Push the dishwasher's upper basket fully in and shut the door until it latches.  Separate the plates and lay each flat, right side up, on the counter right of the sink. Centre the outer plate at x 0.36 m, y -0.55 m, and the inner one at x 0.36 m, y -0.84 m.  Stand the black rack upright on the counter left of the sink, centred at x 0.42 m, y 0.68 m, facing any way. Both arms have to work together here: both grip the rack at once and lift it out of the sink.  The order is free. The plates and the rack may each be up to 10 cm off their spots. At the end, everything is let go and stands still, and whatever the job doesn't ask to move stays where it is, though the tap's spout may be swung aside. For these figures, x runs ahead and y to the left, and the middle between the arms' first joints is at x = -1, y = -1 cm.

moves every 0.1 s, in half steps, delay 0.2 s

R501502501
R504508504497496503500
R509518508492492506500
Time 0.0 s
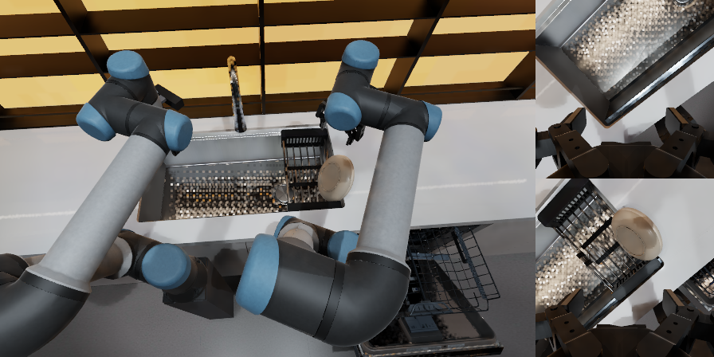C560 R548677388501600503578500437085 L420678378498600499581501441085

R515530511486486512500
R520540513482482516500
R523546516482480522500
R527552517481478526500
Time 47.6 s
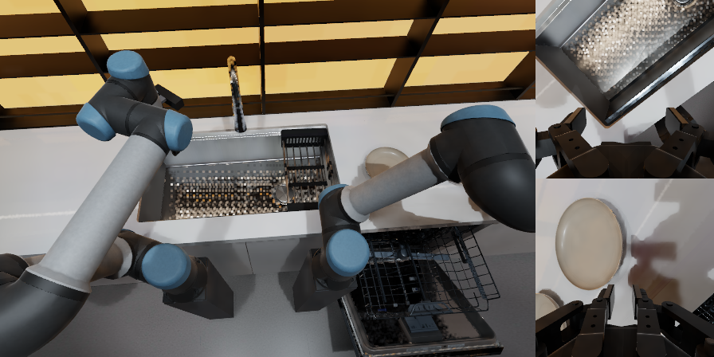C560 R704726370478587545557548434021 L420678378498600499581501441085

R503494500
R503496500
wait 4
R500504494500498497500
R502512480500496494500
R503528459500492492500
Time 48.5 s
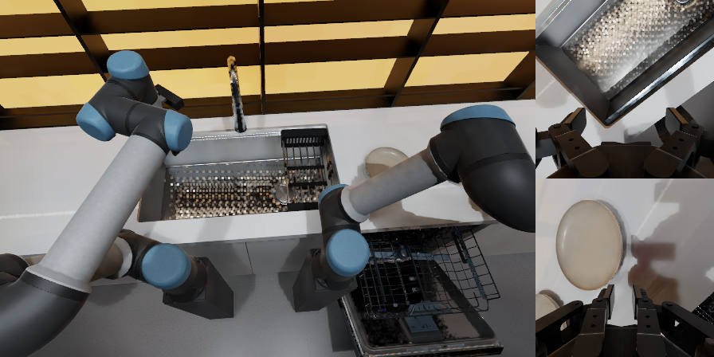C560 R704725370479587544558548434021 L420678378498600499581501441085

R505544436500488489500
R503558415498484485500
R498572397498480482500
R490582381496478480500
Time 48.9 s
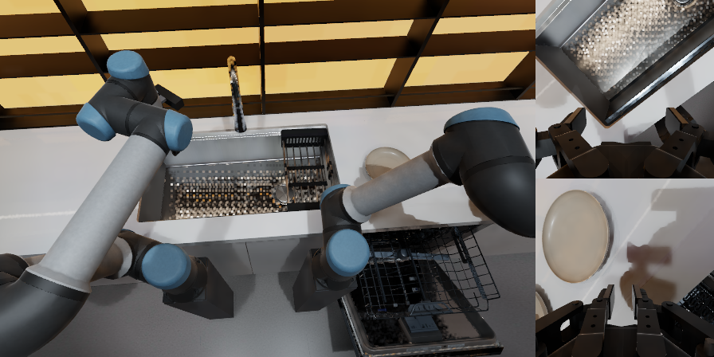C560 R706731360483589543566543438021 L420678378498600499581501441085

R484588370496474480500
R474592364495472479500
R463596358494470478500
R450596357492468479500
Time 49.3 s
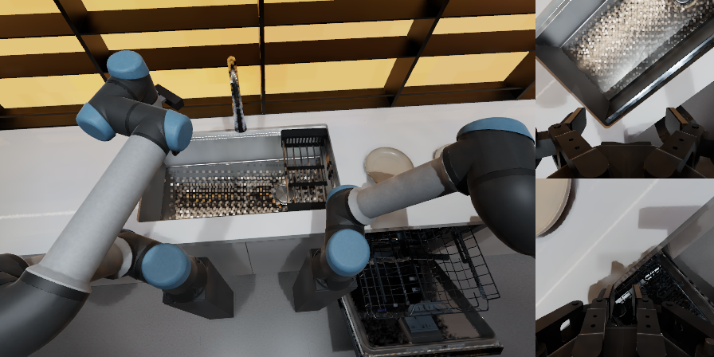C560 R704745336489592538580531449021 L420678378498600499581501441085

R438594358491466481500
R427588364489466482500
R418584371488466483500
R412578380488466486500
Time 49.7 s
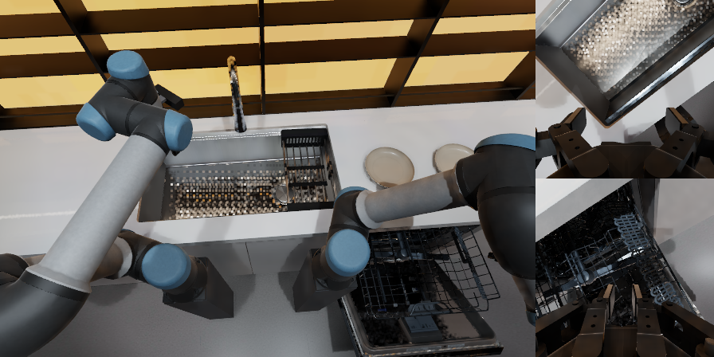C560 R694761310496595531593515466021 L420678378498600499581501441085

R409570393488466489500
R406562404490468490500
R405554420490470493500
R408548431491472495500
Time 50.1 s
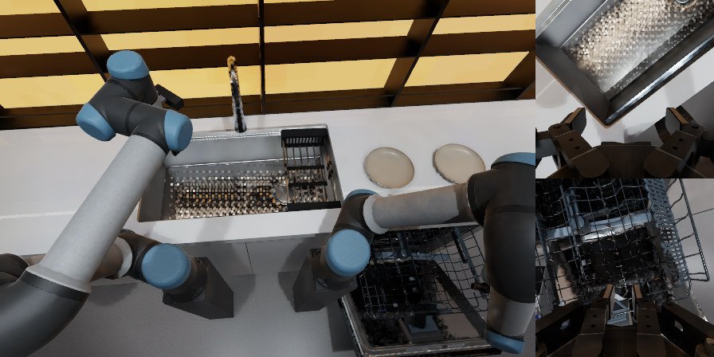C560 R679772288499598522599504486021 L420678378498600499581501441085

R417540445493476496500
R426532456494480497500
R438526470494482500500
R451520479494486500500
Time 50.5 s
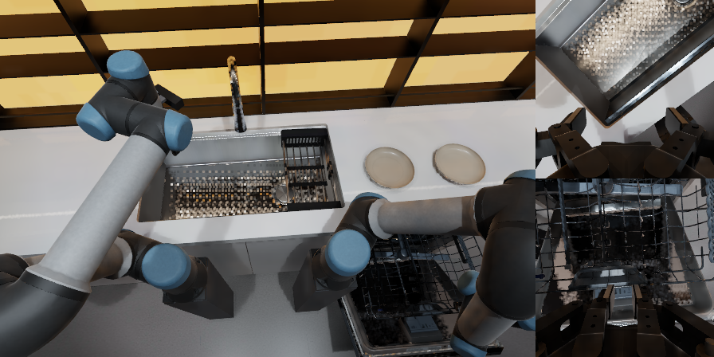C560 R665779276500599516600500502021 L420678378498600499581501441085

R467514491497492500500
R482510499
R490508505
R495506506
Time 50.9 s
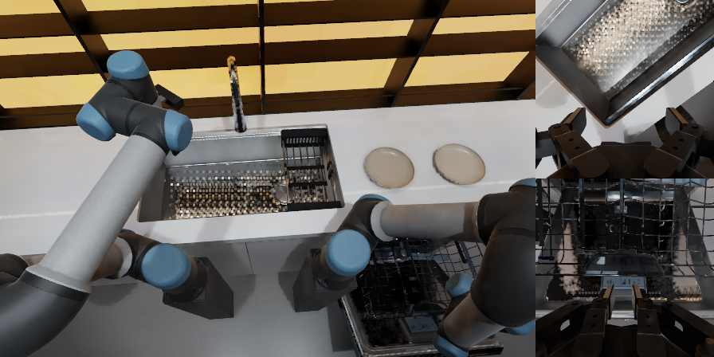C560 R659781273500599513600499508021 L420678378498600499581501441085

R495506506
R495506506
R497504503
R497502503
hold
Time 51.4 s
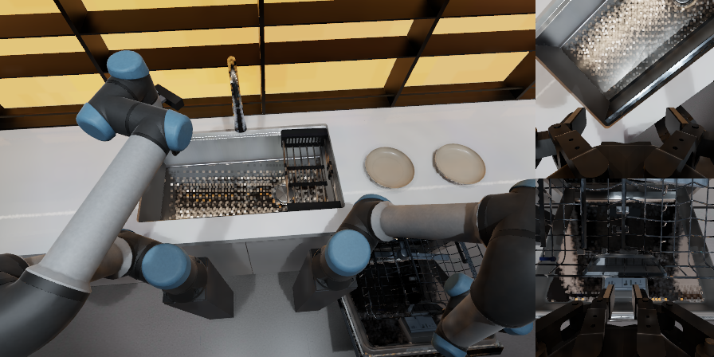C560 R658781273499599513600500508021 L420678378498600499581501441085

hold
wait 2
R501512496506500500493
R501522490510500501493
R502530486516500501494
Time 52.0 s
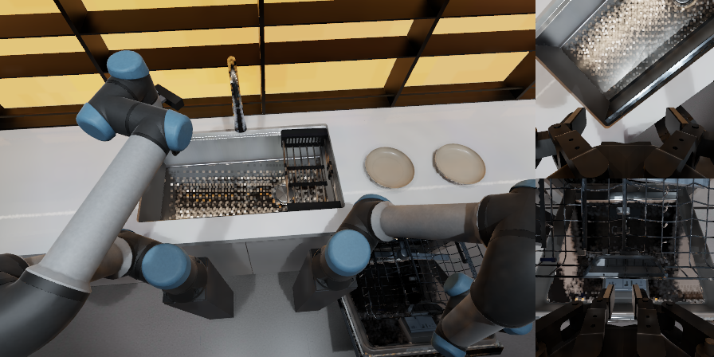C560 R658782274499599514600500508021 L420678378498600499581501441085

R502528483514500502500
R502528483516500501500
R502528483513500501500
R502522486511500500500
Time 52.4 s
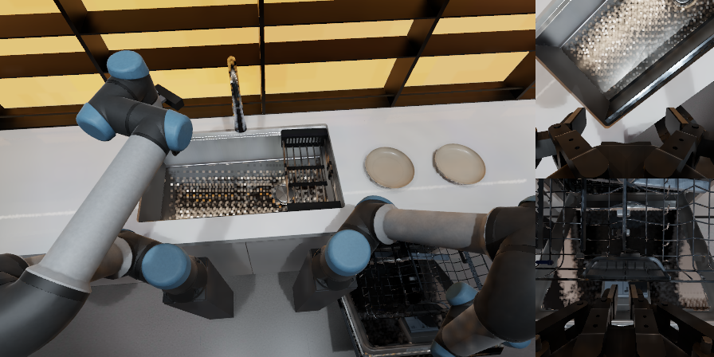C560 R658787272498597523600500508014 L420678378498600499581501441085

R504520484510500501493
R504522484513500501493
R504528481513500501493
R502528483513500501500
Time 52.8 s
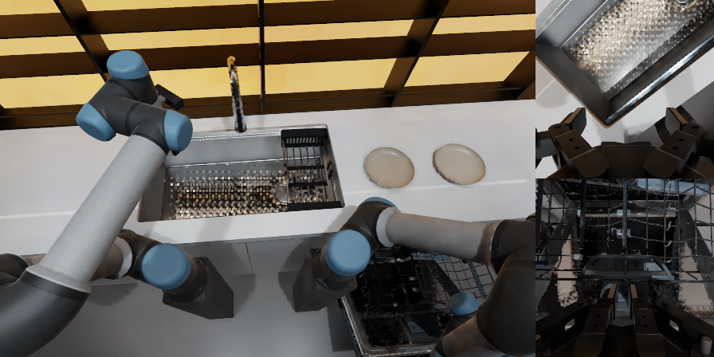C560 R658791269497595530600500508010 L420678378498600499581501441085

R502528483513500501500
R502528483516502501500
R504522484511502500500
R504522487511500500493
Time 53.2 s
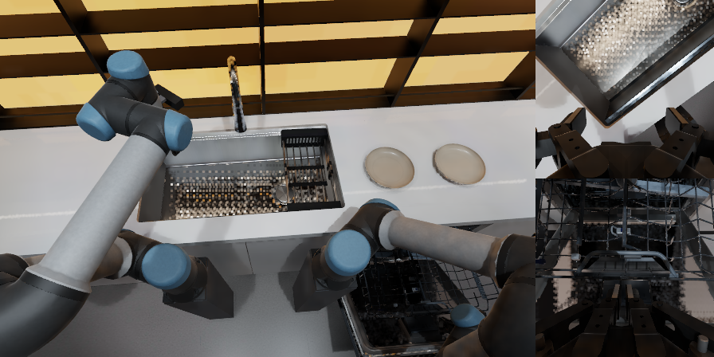C560 R658796267496592539600500508007 L420678378498600499581501441085

R502524489510500501493
R501530487514500502494
R501530487513500501500
R502530489514500500500
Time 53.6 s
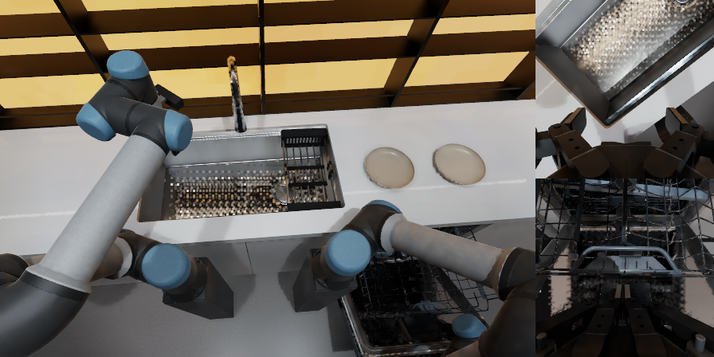C560 R659802265496588547600501508001 L420678378498600499581501441085

R502530489514500500500
R502524489510500501499
R501522499510500501499
R502524507510502501499
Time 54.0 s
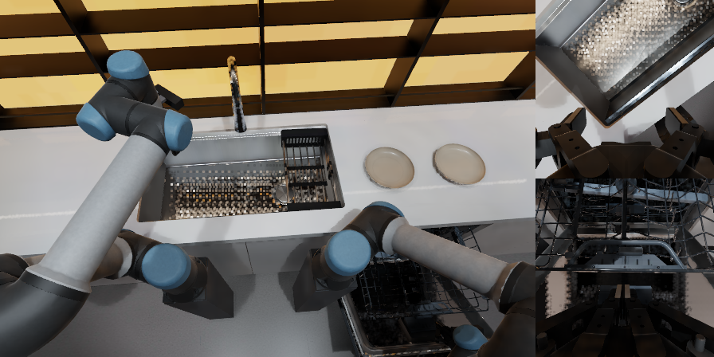C560 R659807264495584554600500509001 L420678378498600499581501441085

R500528511511502500499
R500528511510500501499
R498528511510500501499
R500528511510500501499
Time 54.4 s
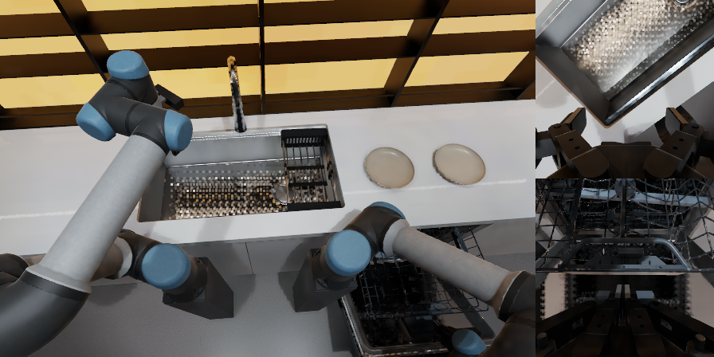C560 R659812266495580560600500508001 L420678378498600499581501441085

R499528513511500500499
R502520507508500500499
R500510514
R499504521503500500499
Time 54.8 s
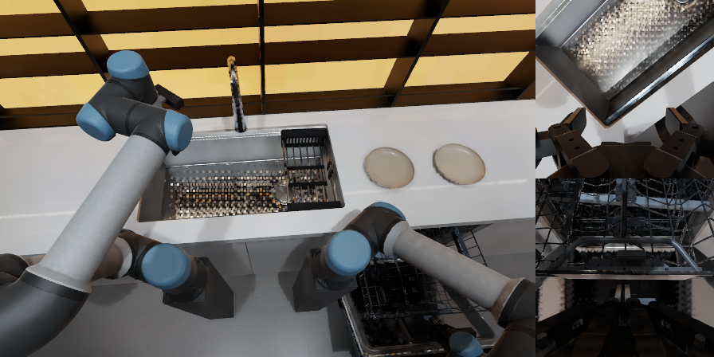C560 R658816269495576565600500508001 L420678378498600499581501441085

R498502531
R498502531504500501499
R498502534504500501499
R497502533506500500499
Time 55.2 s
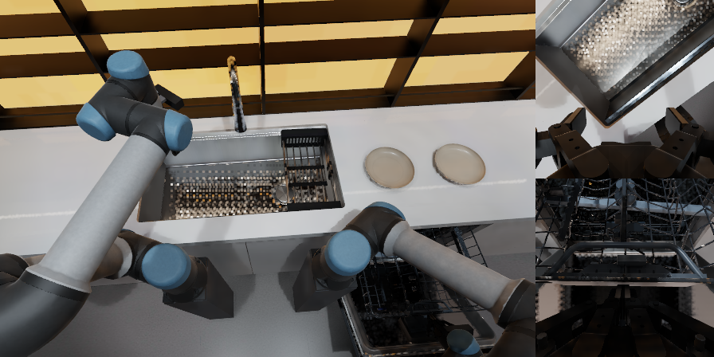C560 R658817273495575566600500508001 L420678378498600499581501441085

R497502535506500500499
R497502535
R498502526
R497500524504500501499
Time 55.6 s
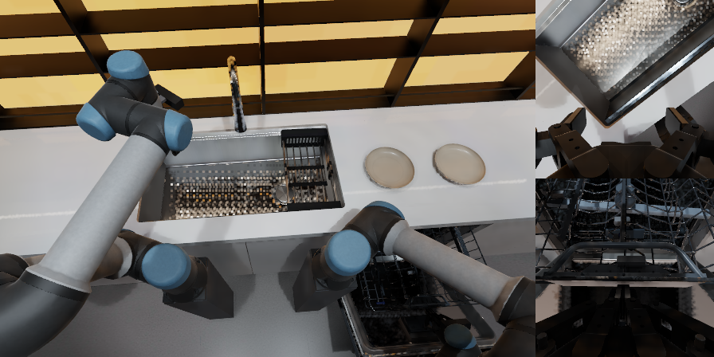C560 R658817278495573568600500508001 L420678378498600499581501441085

R497500527
R497502535504500501499
R496502537504500501499
R496502537
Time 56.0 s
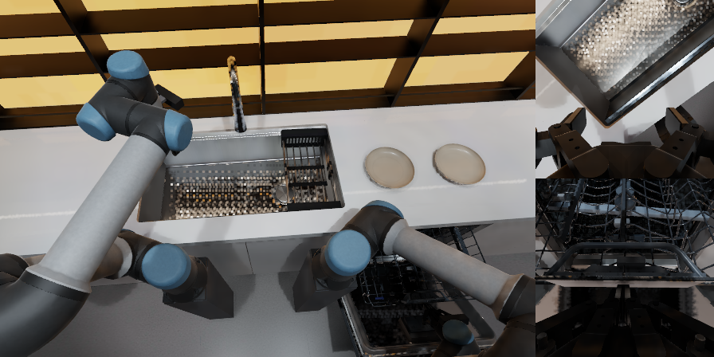C560 R658817283495571570600500508001 L420678378498600499581501441085

R496500537504500501499
R497502535504500501499
R496502534506500500499
R497502524
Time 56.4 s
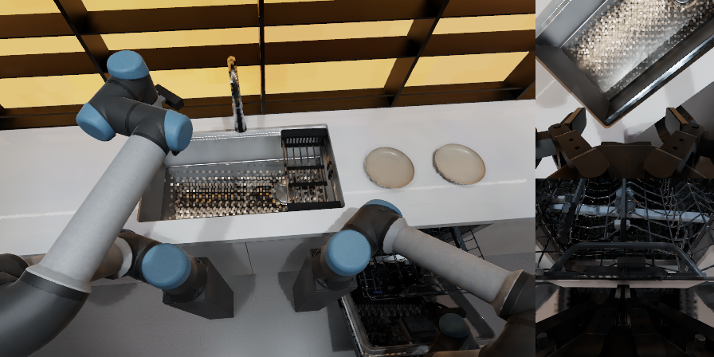C560 R657818290494569572600500508001 L420678378498600499581501441085

R497500527504500501499
R497500530
R496500537504500501499
R494502536504500501499
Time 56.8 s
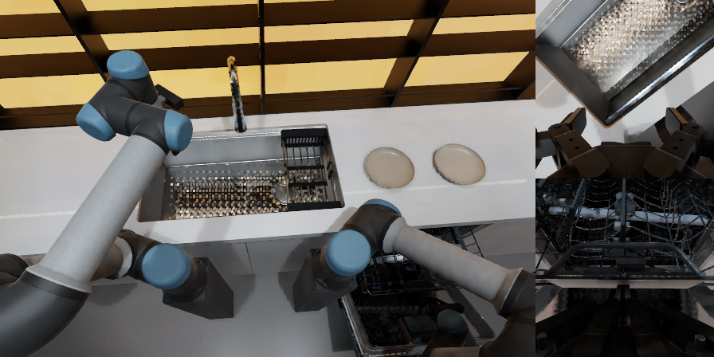C560 R657818294494568573600500508001 L420678378498600499581501441085

R497502535506500500499
R497502535504500501499
R497500535504500501499
R494500536504500501499
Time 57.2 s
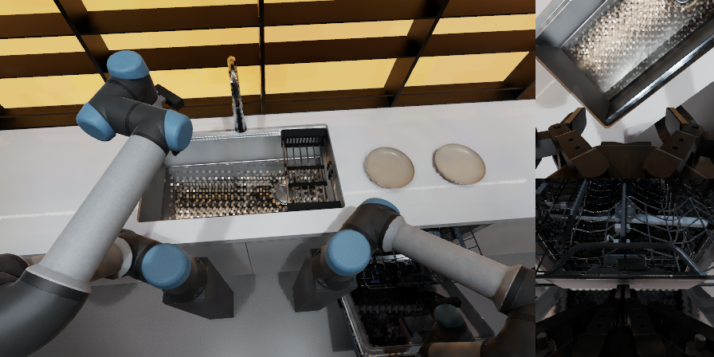C560 R656818300494566575600500508001 L420678378498600499581501441085

R495500526
R495502526504500501499
R497502530
R497502535504500501499
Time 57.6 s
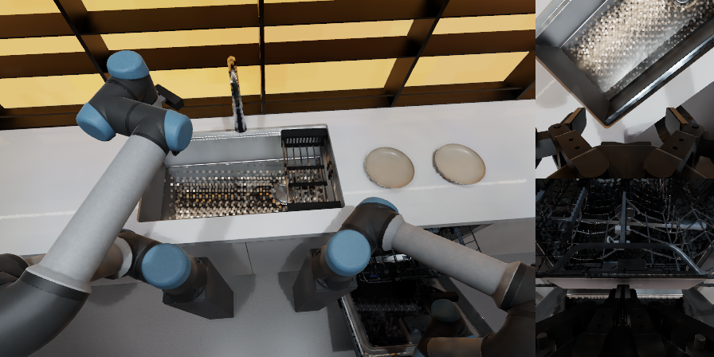C560 R656818305494564577600500508001 L420678378498600499581501441085

R497500535504500501499
R496500534506500500499
R494500536506500500499
R494502536
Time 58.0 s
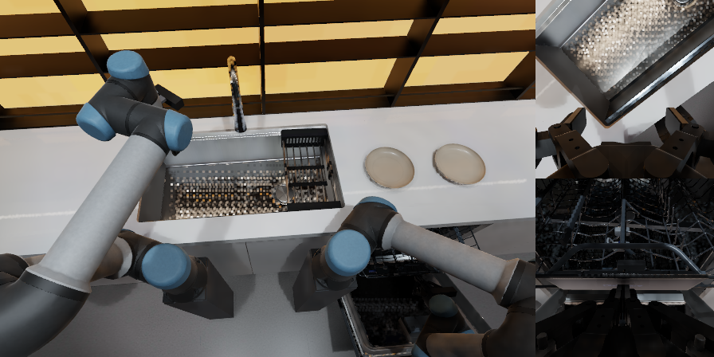C560 R655818311494562578600500508001 L420678378498600499581501441085

R496502537504498501499
R497500527
R498500526504500501499
R498500526
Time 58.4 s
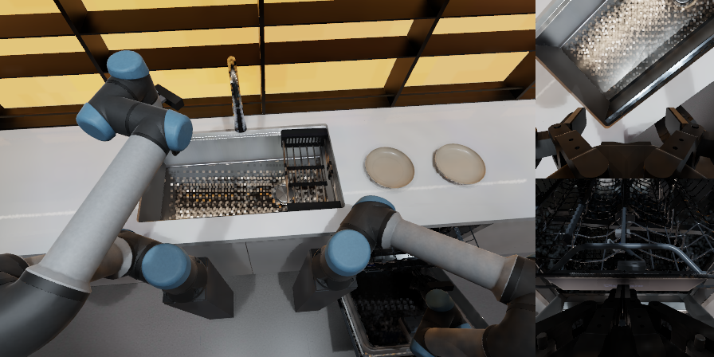C560 R655818317493560580600500508001 L420678378498600499581501441085

R496502534504500501499
R494500536504500501499
R496500534507500501499
R497500535
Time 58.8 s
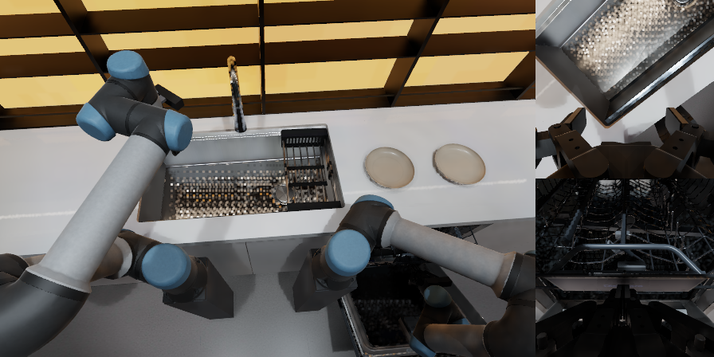C560 R654819322494558581600500508001 L420678378498600499581501441085

R497502535
R497502535504500501499
R497500524
R497500524
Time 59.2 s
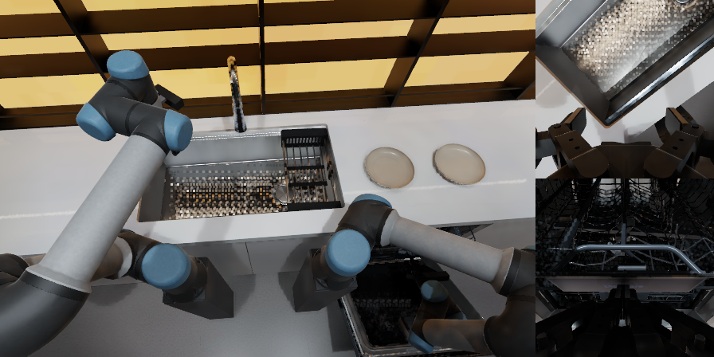C560 R654819328494556583600500508001 L420678378498600499581501441085

R498500526503498500499
R497502533
R496502534
R497502535503500500499
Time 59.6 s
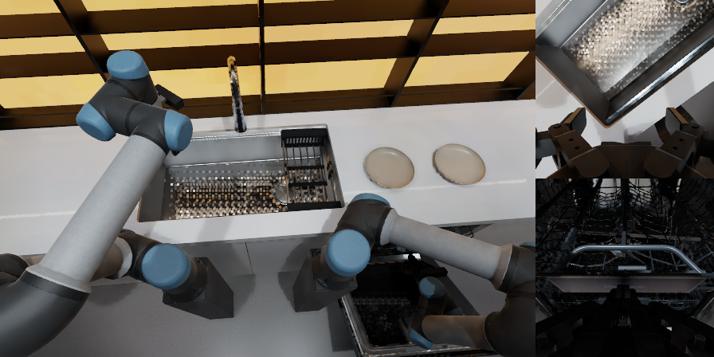C560 R653819333493554584600500508001 L420678378498600499581501441085

R497500535
R497500535504500501499
R496500534
R497500524504500501499
